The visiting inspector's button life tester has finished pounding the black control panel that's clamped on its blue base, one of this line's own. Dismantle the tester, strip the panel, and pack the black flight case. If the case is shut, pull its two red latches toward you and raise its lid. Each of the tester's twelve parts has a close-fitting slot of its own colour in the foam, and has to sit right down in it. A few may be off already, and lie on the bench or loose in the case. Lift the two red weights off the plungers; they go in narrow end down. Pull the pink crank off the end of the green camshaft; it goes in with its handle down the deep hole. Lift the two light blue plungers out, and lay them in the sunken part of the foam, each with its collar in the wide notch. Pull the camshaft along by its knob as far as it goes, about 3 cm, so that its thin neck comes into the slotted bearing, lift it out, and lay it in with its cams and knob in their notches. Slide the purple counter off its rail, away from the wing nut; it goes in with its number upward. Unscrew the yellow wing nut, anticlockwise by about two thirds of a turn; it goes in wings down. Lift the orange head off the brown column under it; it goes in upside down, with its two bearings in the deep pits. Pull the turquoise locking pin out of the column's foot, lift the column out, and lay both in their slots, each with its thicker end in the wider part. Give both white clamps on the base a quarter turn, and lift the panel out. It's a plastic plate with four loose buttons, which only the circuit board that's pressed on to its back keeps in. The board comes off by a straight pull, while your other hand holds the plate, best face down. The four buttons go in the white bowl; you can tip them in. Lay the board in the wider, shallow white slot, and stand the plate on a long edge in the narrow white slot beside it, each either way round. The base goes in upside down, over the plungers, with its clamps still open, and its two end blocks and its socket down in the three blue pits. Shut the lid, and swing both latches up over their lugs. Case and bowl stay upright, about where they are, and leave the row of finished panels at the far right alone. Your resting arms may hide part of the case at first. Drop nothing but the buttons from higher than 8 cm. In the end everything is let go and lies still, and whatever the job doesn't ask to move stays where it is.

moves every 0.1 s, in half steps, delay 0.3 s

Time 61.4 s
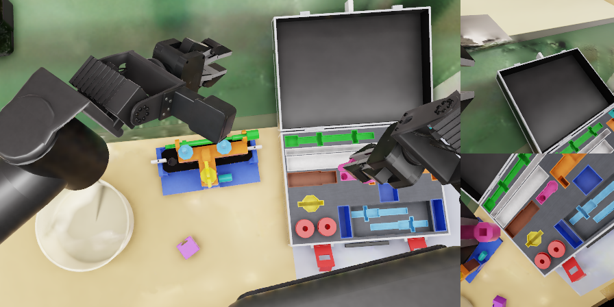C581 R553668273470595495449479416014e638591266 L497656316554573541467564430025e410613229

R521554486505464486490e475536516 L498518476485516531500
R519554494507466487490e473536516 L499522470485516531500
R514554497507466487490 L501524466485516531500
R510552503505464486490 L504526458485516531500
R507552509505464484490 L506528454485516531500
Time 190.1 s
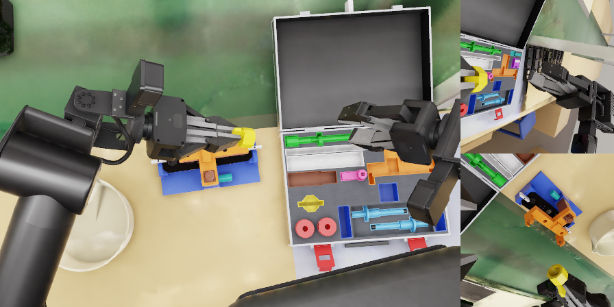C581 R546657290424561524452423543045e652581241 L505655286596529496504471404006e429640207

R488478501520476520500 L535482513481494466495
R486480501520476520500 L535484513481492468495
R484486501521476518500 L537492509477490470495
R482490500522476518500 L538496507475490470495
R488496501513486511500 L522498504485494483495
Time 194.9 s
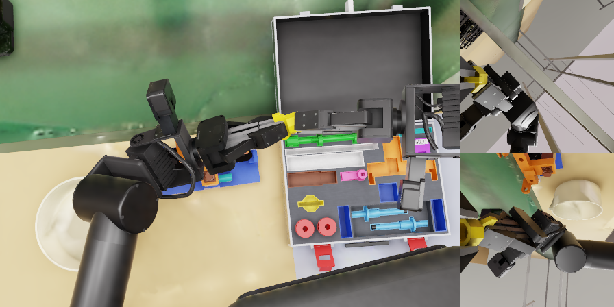C581 R526651289404526504473404493029e643586262 L522653289594474521498432427007e449649197

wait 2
L470508493
L443514489500502504500
L439518491
R514502497509494487490 L458504498500502518528
R527504492516488473490 L475494506503504530528
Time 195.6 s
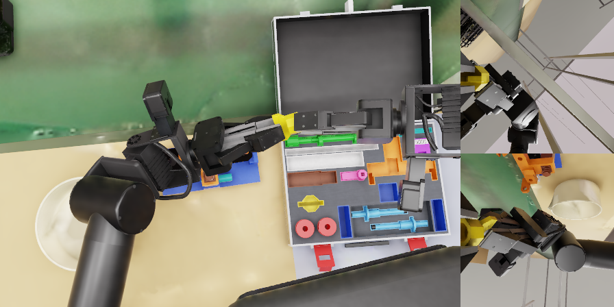C581 R526651289404526504474404493029e643585261 L517654287595475520498432427014e446648197

R527502490519486472490 L479484512507506537519
R525508484519486472490 L481484512505506537500
R522518478519486472490 L479486512505508537500
R521524472519486472490 L479488512507508539500
R517530467519486472490 L481490514507508539500
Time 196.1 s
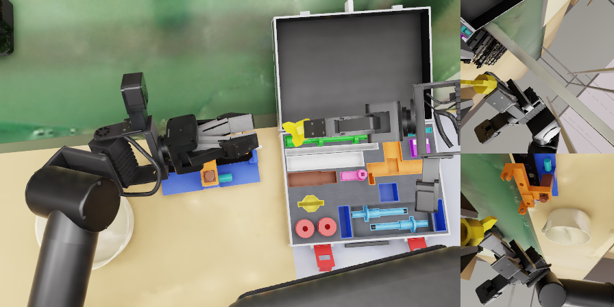C581 R533655286413549499453415477029e645583258 L509654288599502516513434426041e435643201

R515536463519484472490 L483492513505510537500
R514542459517484471490 L481494512505510537500
R510548455517484471490 L481496512507510537500
R508552453517484471490 L481500512507512537500
R506554450515484471490 L481502510505512537500
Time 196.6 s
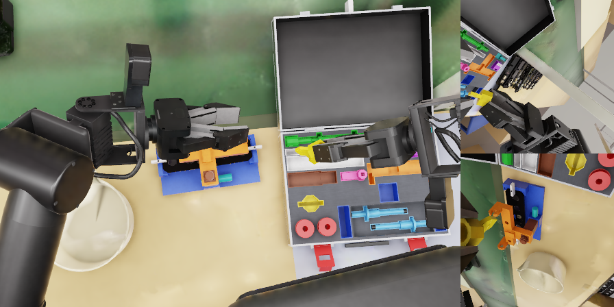C581 R538663279428569499438434458029e646582258 L505654290595531509527442423041e427637210

R504554452515484471490 L479504510507514537500
R504556452515484471490 L479506510507514537500
R502556456515484471490e464538541 L479512508507516535500
R502556456515484471490e456544542 L479516508507516533500
R497552462514484473490 L477526506507518533500
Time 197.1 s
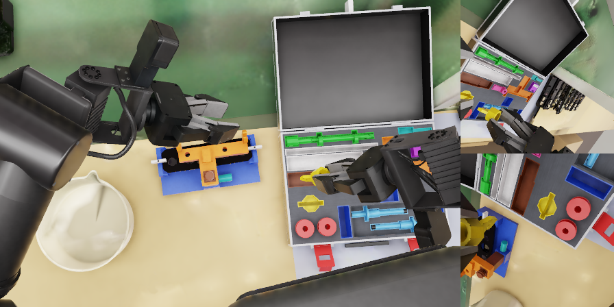C581 R541678270450586505429462441029e640586265 L500657292580560502536455418041e421629222

R499550466515484471490 L478530504509520533500
R498548476515484471490 L478542500513520531500
R498546480515484471490 L480552496516522527500
R497526488508490483490 L487562487516522520500e482478500
R495508488 L491562483517520514500e483488490
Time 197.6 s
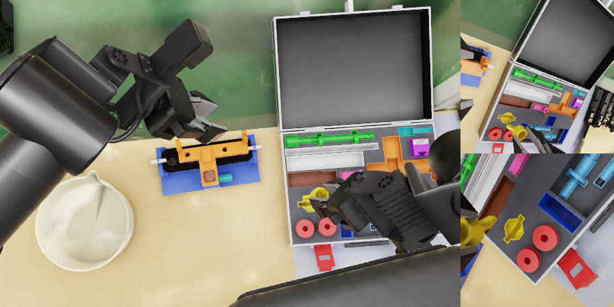C581 R542691263474595514431492428029e628595276 L494665293559581497533473410041e417620231

R500502496 L491554485513516511500
L499544486512512505500
L503536488510508503500
L501532486508506503500
L505524486506506501500
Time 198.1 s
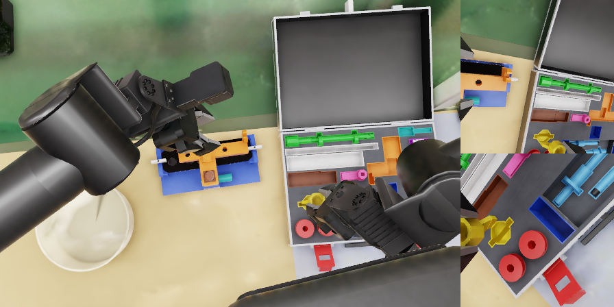C581 R542694262480597516434499425029e621599281 L493679291549587501519491402041e414617230

L503520488506504501500
L501518492
L501516492504502500500
L501516494504504500500
L501516492504504500500
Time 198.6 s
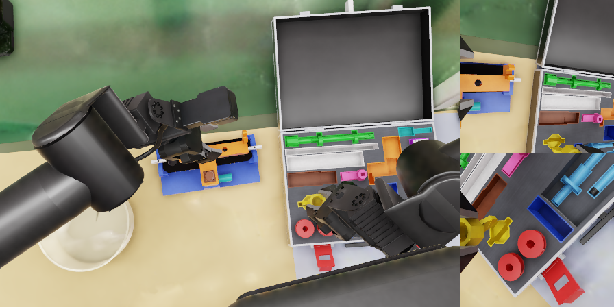C581 R542694262480597516434499425029e621599281 L494684289548588504516496401041e413618227

L501514494
L498508496
L498504498
hold
hold
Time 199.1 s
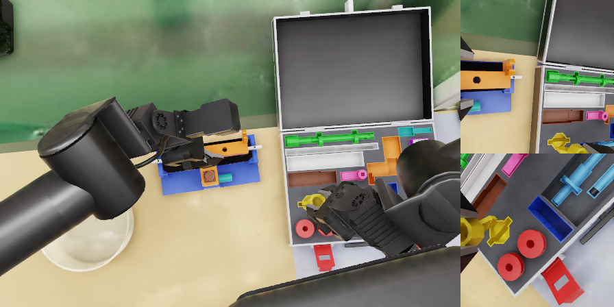C581 R542694262480597516434499425029e621600281 L494687287548587506514499401041e413619226

R500510500
R500518498
R500520496
R500518496
R500516496
R500514496
R500512496
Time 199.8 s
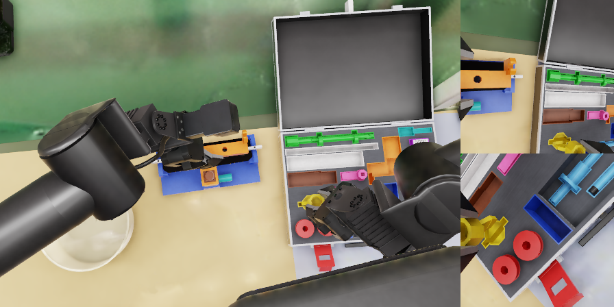C581 R542698262481597517434500425029e620601280 L494687287548587506514499401041e413619226

R500512498
R500508498
hold
hold
hold
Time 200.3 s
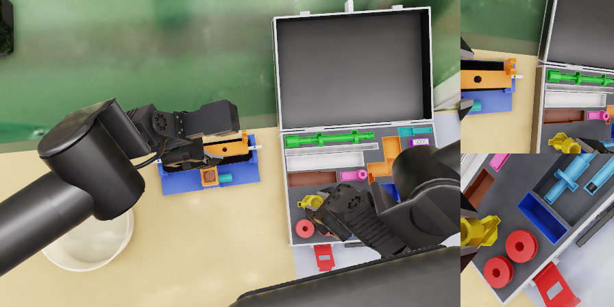C581 R542701261481597516434500425029e619602280 L494687287548587506514499401041e413619226

R496500498
R494500497498500502490
R496502500
R498504504
R496504504
R496504502
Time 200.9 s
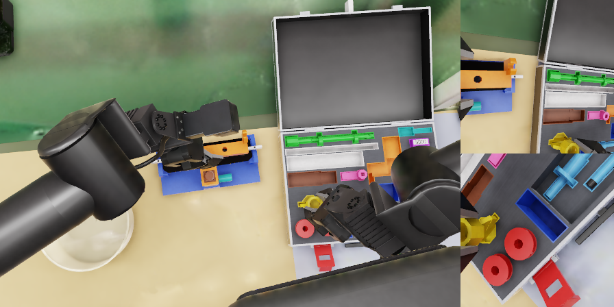C581 R542701261480597515434498425029e619603280 L494687287548587506514499401041e413619226

R494504501
R494506503
R496506504
R498504502
R498504502
